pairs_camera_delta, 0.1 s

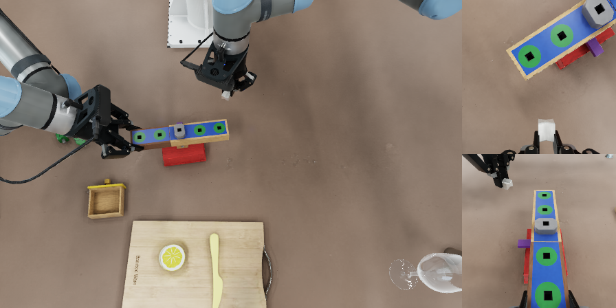R -233 -37 774, 61 22 76, 15 91 -38, 49. L -7 -169 814, -4 39 92, -92 -38 12, 20. Camera 803, 4 -39 -92

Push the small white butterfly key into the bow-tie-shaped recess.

R: position x=+0 y=+0 z=+0 grip=-41 | L: position x=-5 y=-4 z=-1 rotation rx=+0.0 ry=-0.5 rz=-1.1 grip=-20
